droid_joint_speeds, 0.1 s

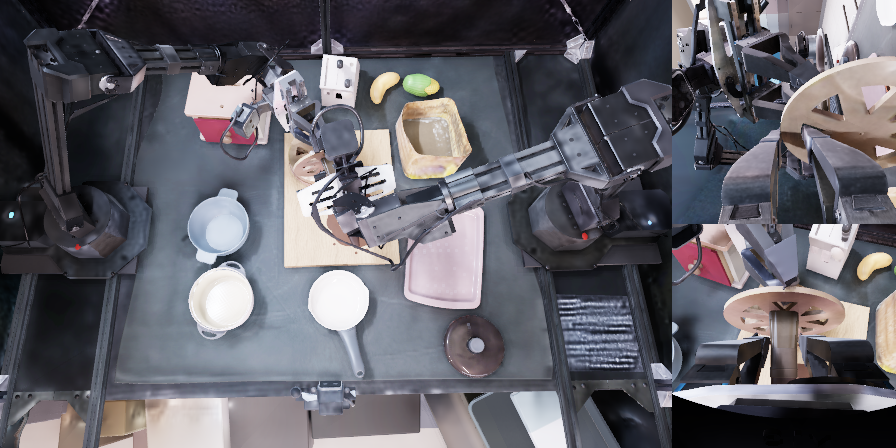R joints 14 14 2 -49 76 101, 42 -12 178, 69 22 -69, 29 -96 -1, 24. L joints 38 30 7 -87 94 -144, 84 0 202, -85 -52 1, -1 0 -100, 16. Camera -282 -15 874, 32 0 -95, -2 -100 -1

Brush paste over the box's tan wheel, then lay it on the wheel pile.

[0.00, 0.01, -0.01, 0.00, -0.01, 0.00, 1.00, 0.00, 0.00, 0.00, 0.00, 0.00, 0.00, 1.00]
